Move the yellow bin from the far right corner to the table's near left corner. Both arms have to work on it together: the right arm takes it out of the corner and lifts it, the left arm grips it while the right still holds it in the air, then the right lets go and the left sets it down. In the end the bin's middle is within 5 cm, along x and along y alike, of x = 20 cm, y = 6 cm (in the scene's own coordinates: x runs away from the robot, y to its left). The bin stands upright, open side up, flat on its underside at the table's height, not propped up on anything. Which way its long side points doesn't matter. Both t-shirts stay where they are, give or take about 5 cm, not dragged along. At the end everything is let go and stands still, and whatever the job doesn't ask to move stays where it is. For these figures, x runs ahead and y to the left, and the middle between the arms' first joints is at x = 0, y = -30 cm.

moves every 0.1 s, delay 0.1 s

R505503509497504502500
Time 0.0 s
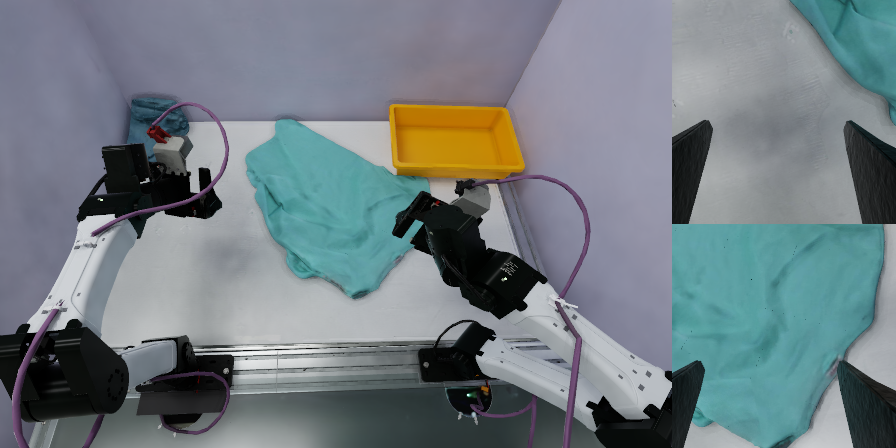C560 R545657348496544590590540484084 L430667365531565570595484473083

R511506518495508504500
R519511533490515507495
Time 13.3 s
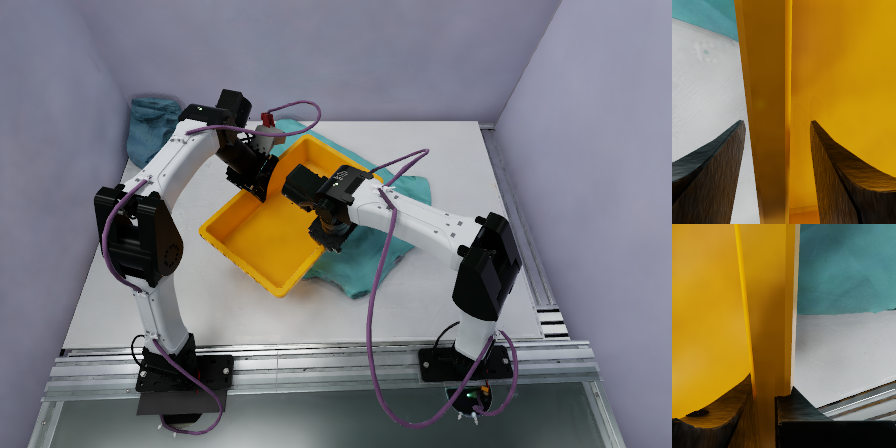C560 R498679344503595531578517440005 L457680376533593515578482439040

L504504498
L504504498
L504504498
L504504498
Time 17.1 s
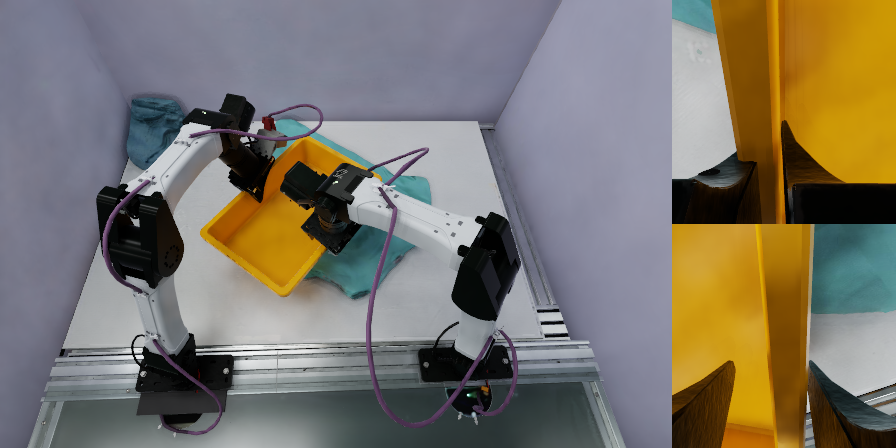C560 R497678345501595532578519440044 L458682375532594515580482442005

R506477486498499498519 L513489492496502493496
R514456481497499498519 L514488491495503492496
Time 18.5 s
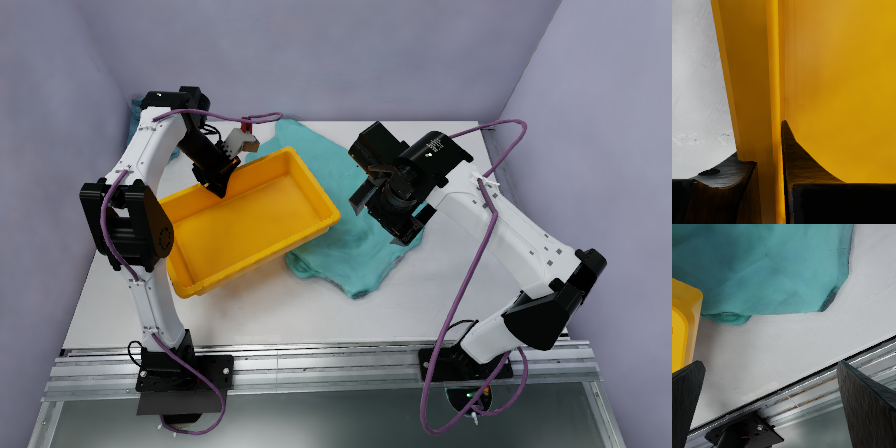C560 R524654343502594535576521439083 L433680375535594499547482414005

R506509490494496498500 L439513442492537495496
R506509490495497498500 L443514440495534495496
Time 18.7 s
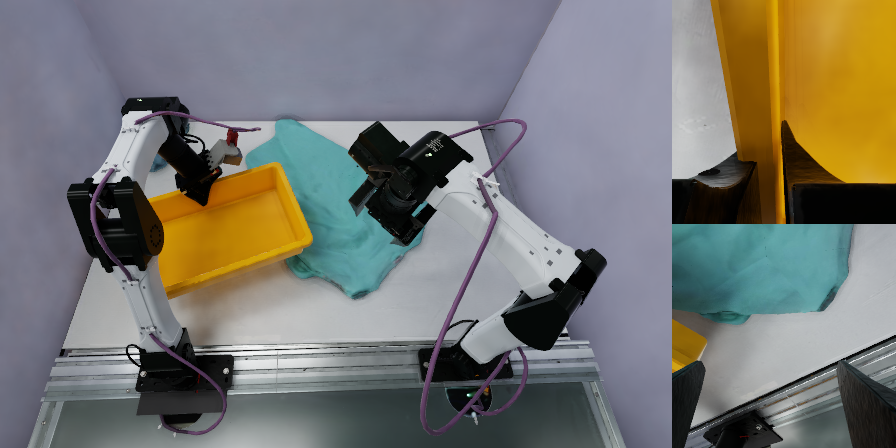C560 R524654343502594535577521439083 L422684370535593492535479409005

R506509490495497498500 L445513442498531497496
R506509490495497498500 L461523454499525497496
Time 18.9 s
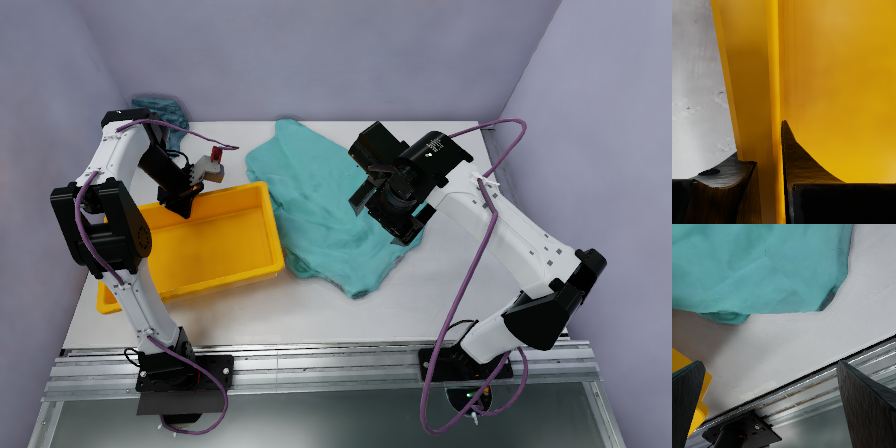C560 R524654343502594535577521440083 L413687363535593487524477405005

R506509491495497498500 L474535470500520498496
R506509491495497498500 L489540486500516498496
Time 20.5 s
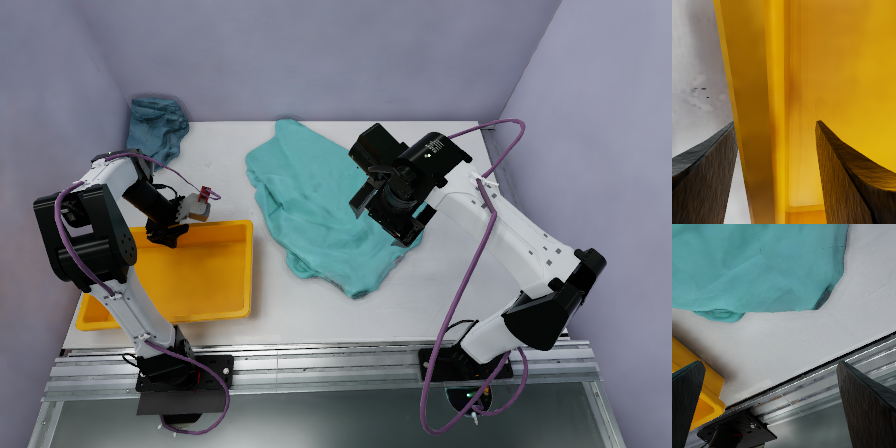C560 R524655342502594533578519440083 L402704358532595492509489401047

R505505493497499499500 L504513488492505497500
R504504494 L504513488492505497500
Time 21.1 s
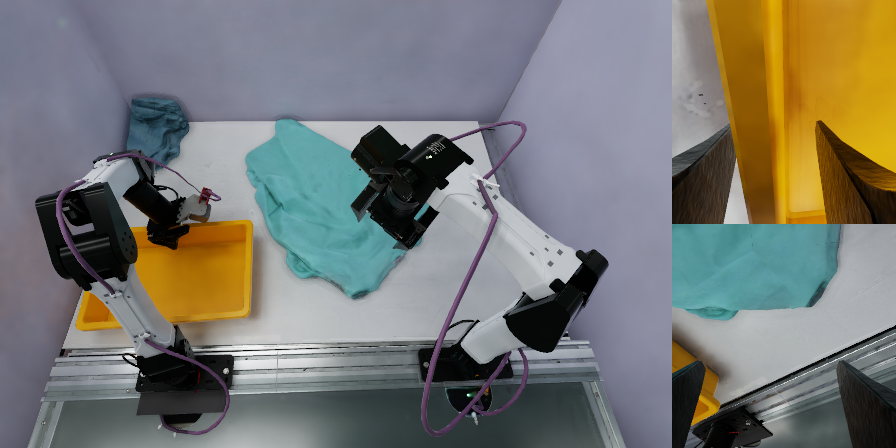C560 R525656341502595531578518440083 L402706358532594490508487401047

R501501498 L504507489494504497500
R501501498 L504507489494504497500
R501501498 L503507489494504497500
R501501498 L504507489494504497500
L504507489494504497500
L504507489494503497500
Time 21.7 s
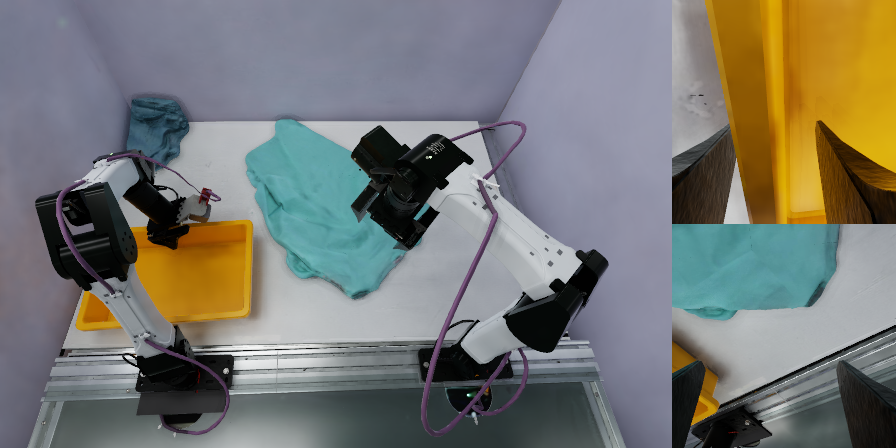C560 R525656340502595531578518440083 L402706358532594490507488401047

L504507489494503497500
L504507489494503497500
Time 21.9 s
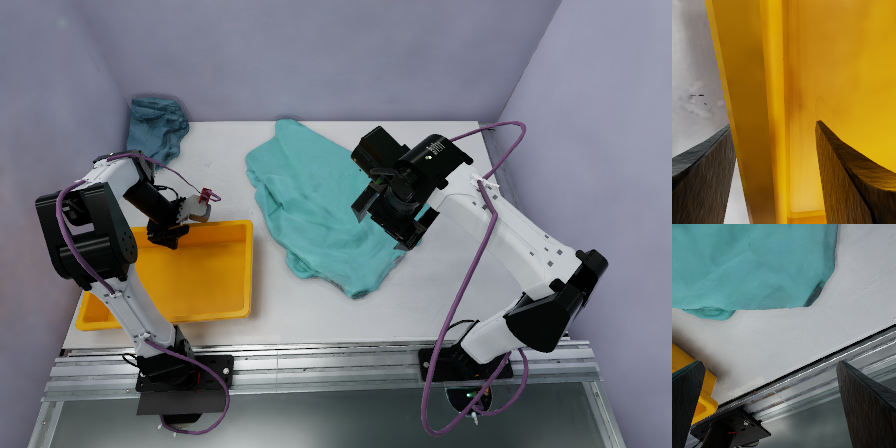C560 R525657340502595530578517440083 L402706358532594490507488401047

L504507489494503497500
L500497491494503498517
L497487493495503498517
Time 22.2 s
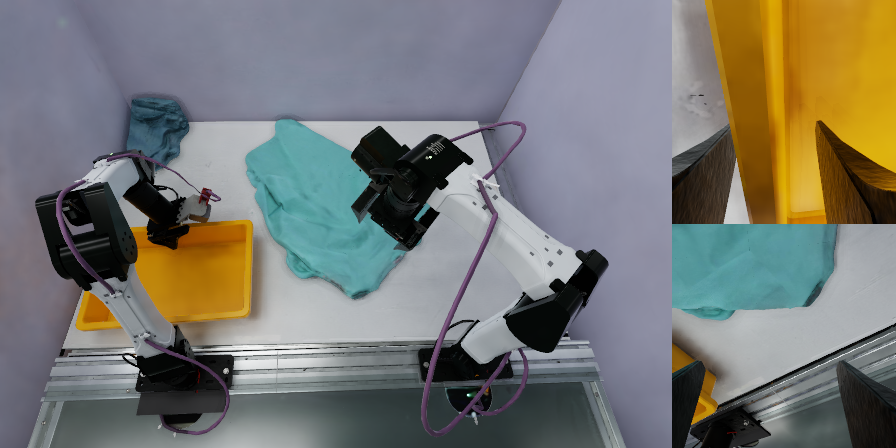C560 R525657340502595530578517440083 L402706358532594490507487401050

L492469496497503498518
L486453500500502499507
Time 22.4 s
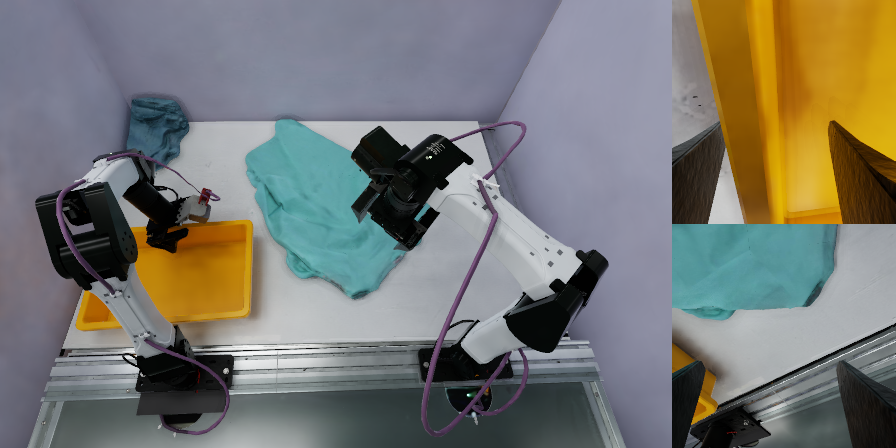C560 R525656340502595530578517440083 L402704357533594489506486401064

L484443498503502499511
L486438492505502499507
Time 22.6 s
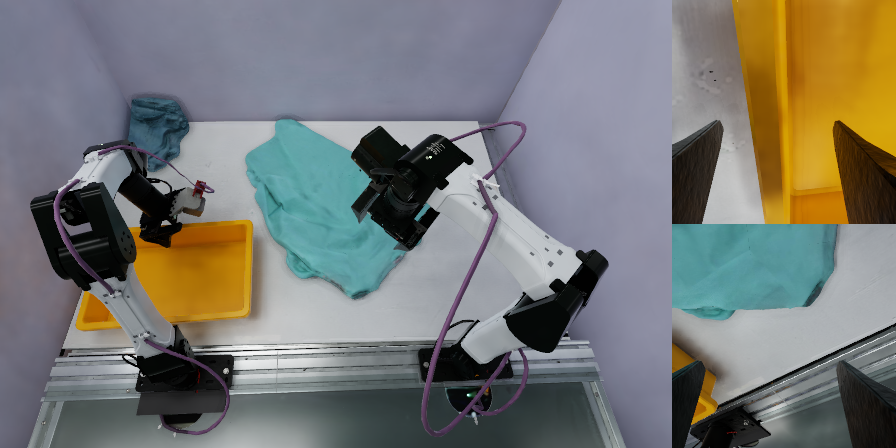C560 R525656340502595530578517440083 L400698360532594491506488401070

L493442486507503499511
L498445485509504498507
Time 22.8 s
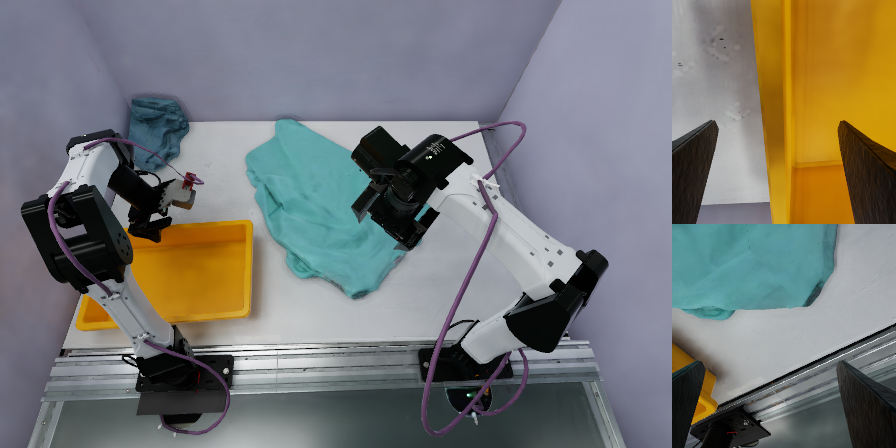C560 R525656340502595530578517440083 L397691360532595494507491401077

L502462487506504498505
L503477492503503497500
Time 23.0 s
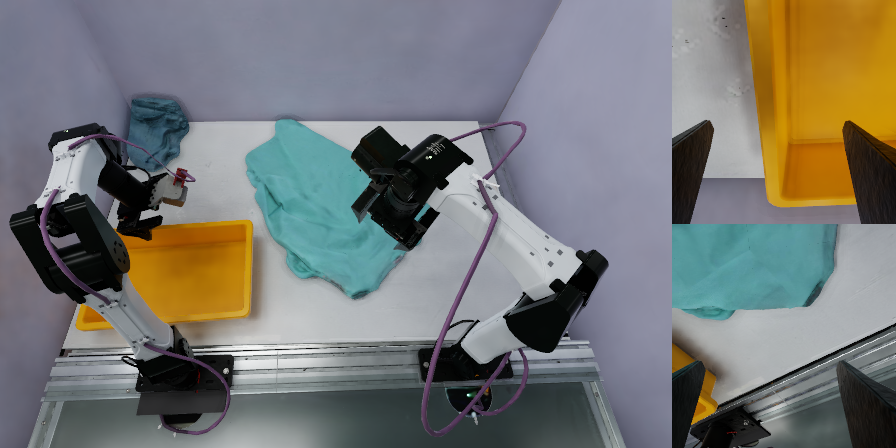C560 R525656340502595530578517440083 L396684358531595498506496400082

L504489496501503497500
L503493498500502497500
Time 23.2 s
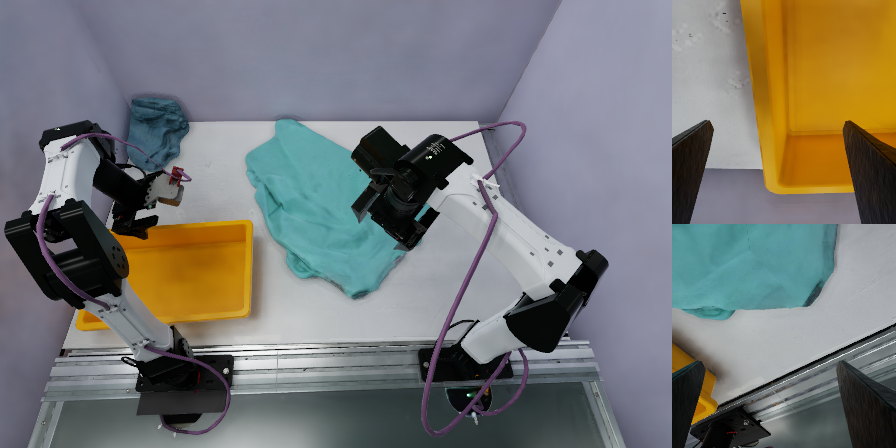C560 R525657340502595530578517440083 L396681357531595499506497400082

L503493498501502498500
L502493499
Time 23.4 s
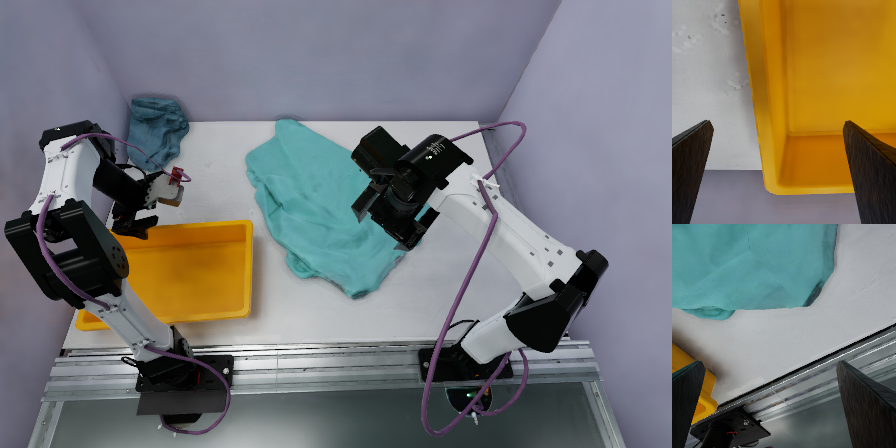C560 R525657340502595530578517440083 L396681357532595499505497400082

L502493499
L502493499
L502493499
L502493499
L502493499
L502493499
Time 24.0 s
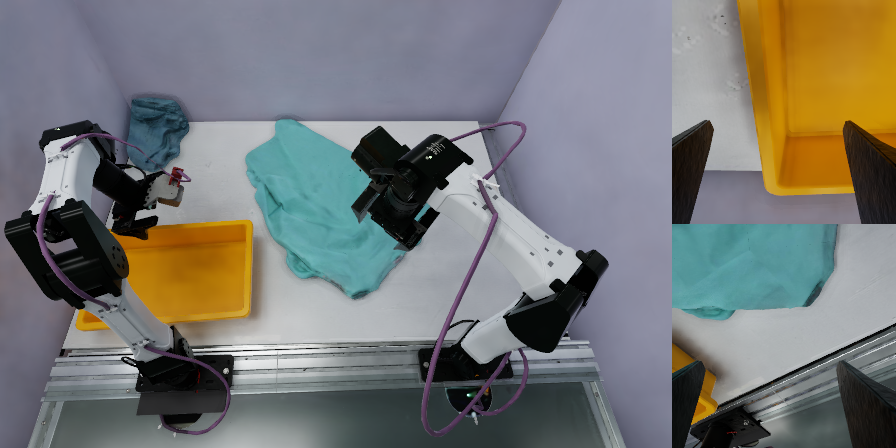C560 R525657340502595530578517440083 L396681357532595499505497400082

L501494499
L501496499
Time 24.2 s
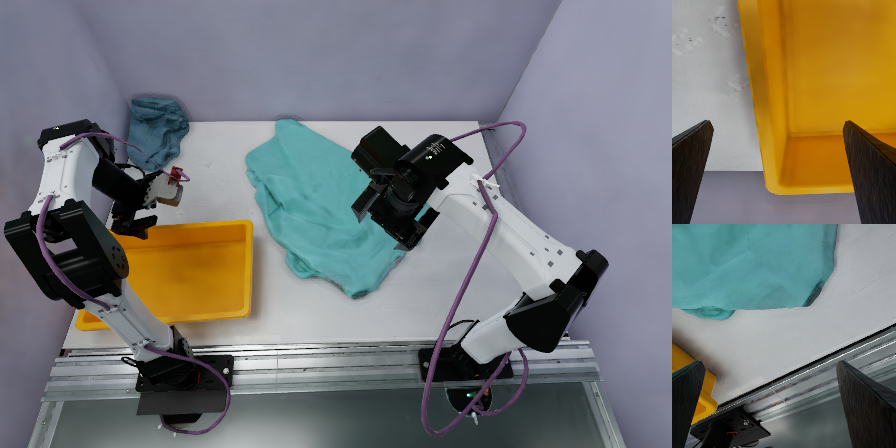C560 R525657340502595530578517440083 L397680357533595499504497400082

L501497499
L500497500
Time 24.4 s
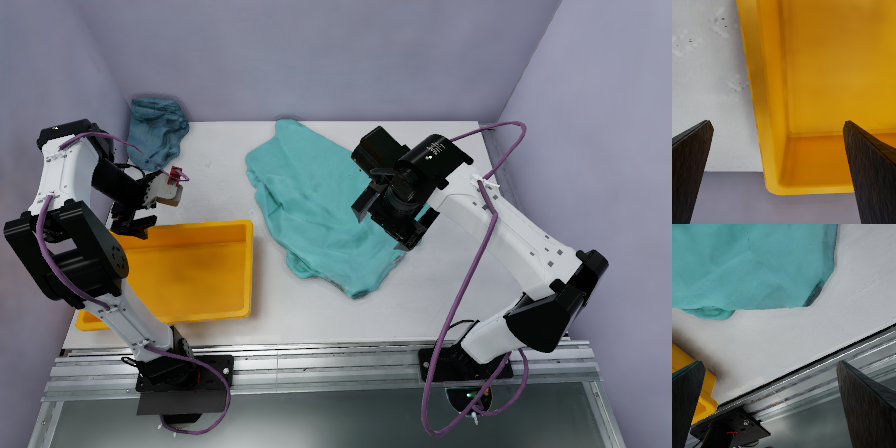C560 R525657340502595530578517440083 L397680356533594499504497400082

L500497500
L500497500
L500497500
L500497500
L500497500
L500497500
L500498500
hold
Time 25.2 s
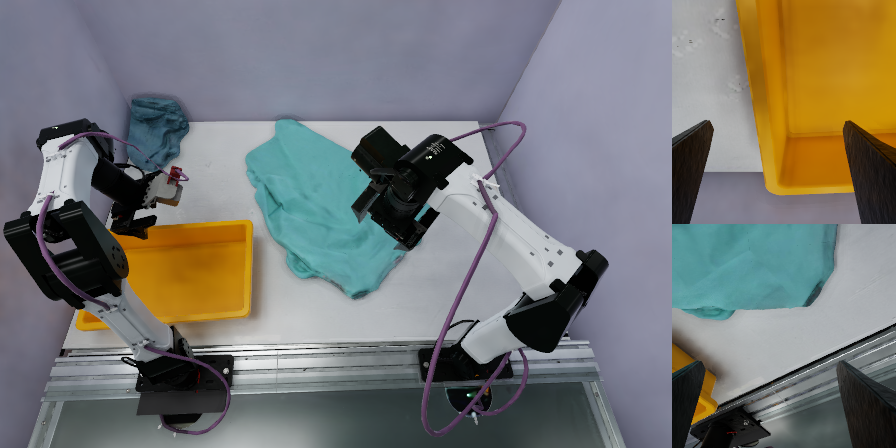C560 R525657340502595530578517440083 L397680356533594499504497400082

hold
hold
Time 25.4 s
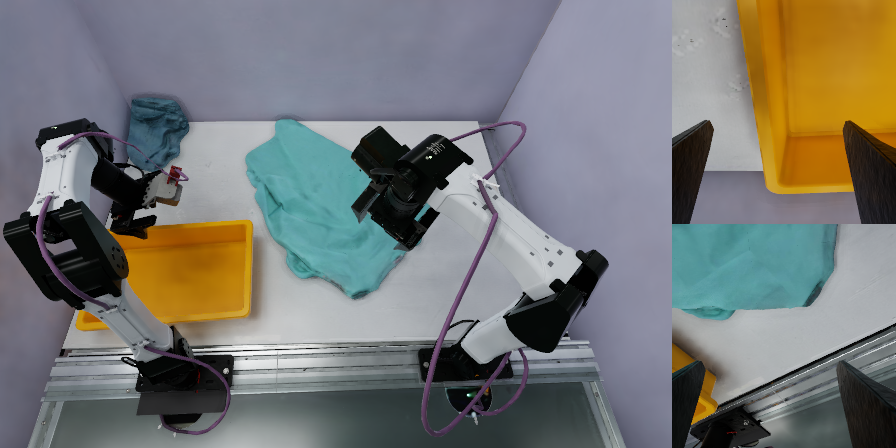C560 R525657340502595530578517440083 L397679356533594499504498400082

hold
hold
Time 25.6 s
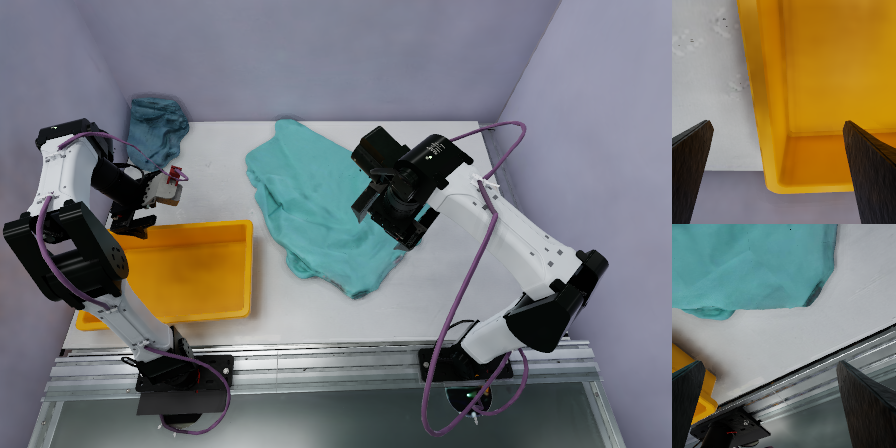C560 R525657340502595530578517440083 L397679356533594499504498400082

hold
hold
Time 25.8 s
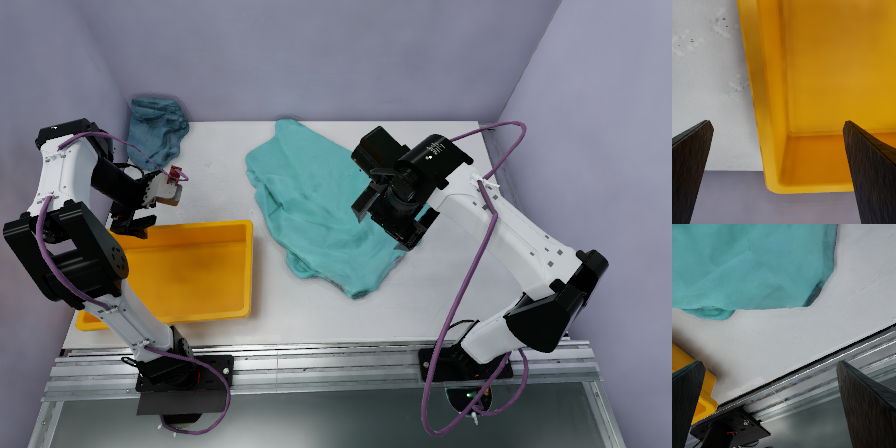C560 R525657340502595530578517440083 L397679356533594499504498400082

hold
hold
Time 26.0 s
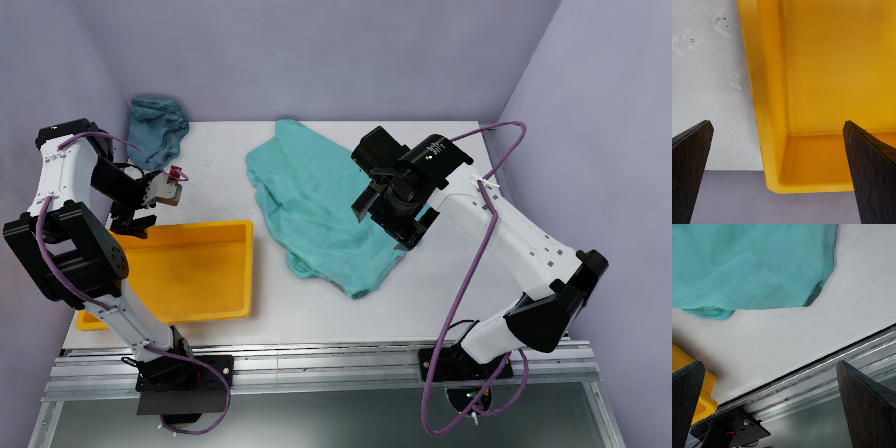C560 R525657340502595530578517440083 L397679356533594499504498400082

hold
hold
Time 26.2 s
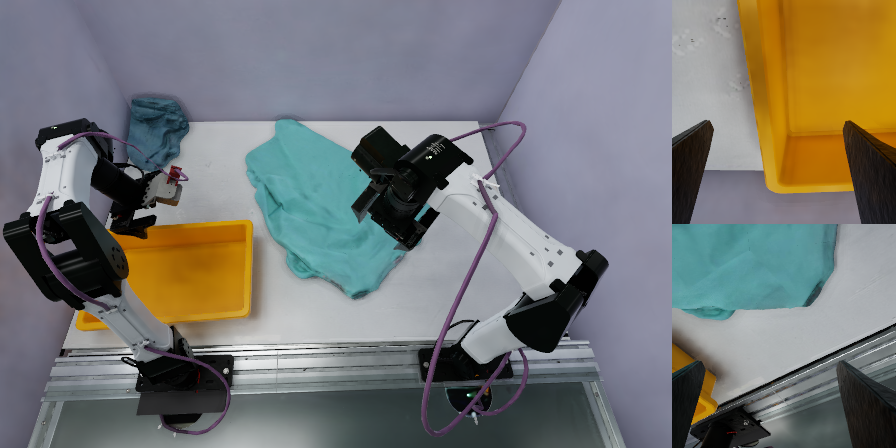C560 R525657340502595530578517440083 L397679356533594499504498400082

hold
hold
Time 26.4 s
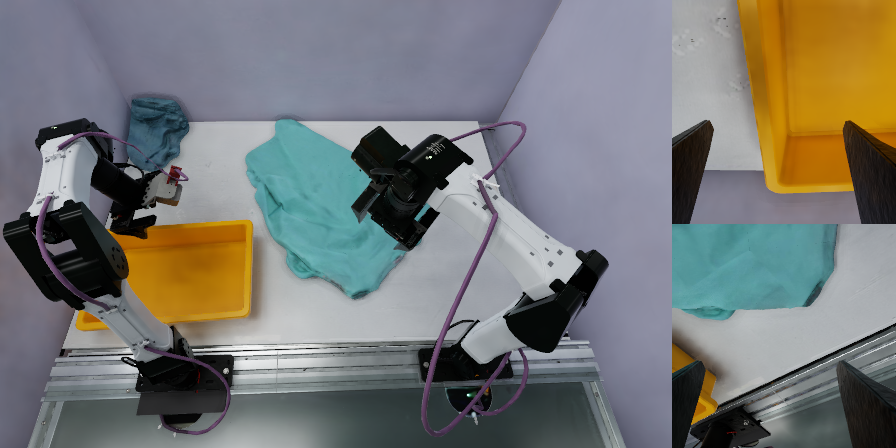C560 R525657340502595530578517440083 L397679356533594499504498400082

hold
hold
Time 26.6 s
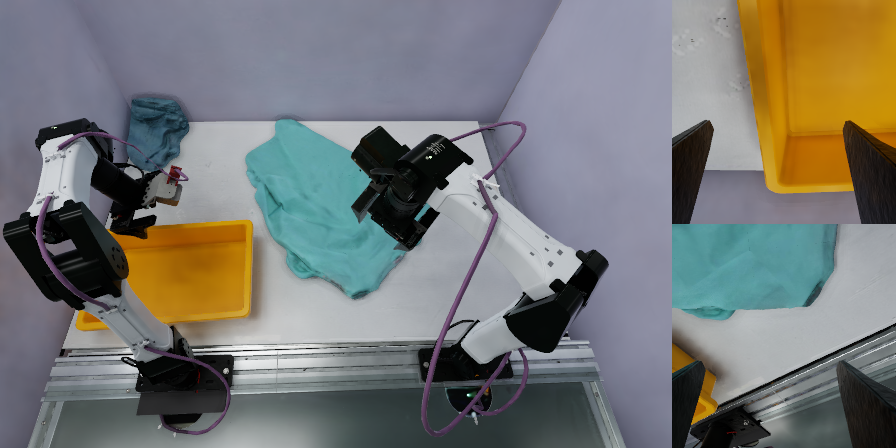C560 R525657340502595530578517440083 L397679356533594499504498400082

done
